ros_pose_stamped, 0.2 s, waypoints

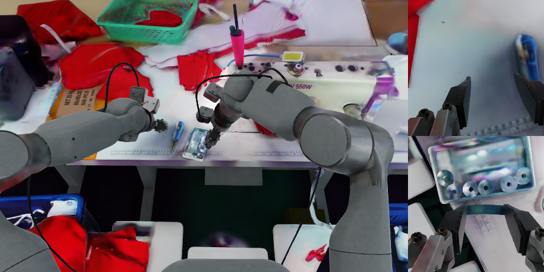R 628 22 48, 11 24 -97, 90 -44 0, 42. L 678 197 55, 48 -11 -87, -22 -98 0, 46. Camera 14 12 990, 56 3 -83, 2 -100 -2
right_pose: {position: {x: 0.6284, y: 0.0224, z: 0.0475}, orientation: {x: -0.841, y: -0.526, z: -0.110, w: 0.071}}
right_gripper: {position: 0.0420}
left_pose: {position: {x: 0.6782, y: 0.1971, z: 0.0551}, orientation: {x: 0.961, y: -0.105, z: 0.254, w: 0.030}}
left_gripper: {position: 0.0458}

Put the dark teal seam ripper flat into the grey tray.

right_pose: {position: {x: 0.6319, y: 0.0253, z: 0.0475}, orientation: {x: -0.831, y: -0.540, z: -0.112, w: 0.071}}
right_gripper: {position: 0.0316}
left_pose: {position: {x: 0.6779, y: 0.1971, z: 0.0544}, orientation: {x: 0.961, y: -0.105, z: 0.255, w: 0.030}}
left_gripper: {position: 0.0462}
